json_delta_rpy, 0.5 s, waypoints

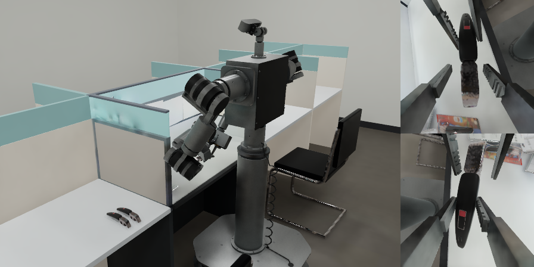R 261 33 122, 17 53 -83, 98 1 21, 26. L 269 83 127, 27 -53 -81, -87 23 -44, 45. Camera -761 1504 906, 55 -76 -34, -81 -59 0

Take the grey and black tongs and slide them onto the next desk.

{"right": {"position": {"x": -1.9, "y": -0.1, "z": 4.8}, "rotation": {"roll": 0.0, "pitch": 0.0, "yaw": -0.3}, "grip": 0.21}, "left": {"position": {"x": 0.1, "y": 0.2, "z": 0.0}, "rotation": {"roll": 0.0, "pitch": 0.0, "yaw": 0.1}, "grip": 0.10}}
